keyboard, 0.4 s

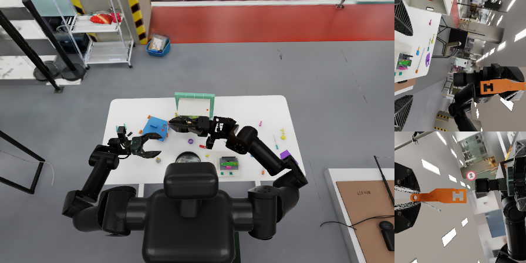R -120 846 514, -99 -13 4, 0 -28 -96, 13. L -175 1039 505, 100 -3 3, 2 -24 -97, 88. Camera 1256, -1 87 49, 100 1 0

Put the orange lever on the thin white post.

R> r47 s6 x13 L> d15 f11 s2 e1 j2
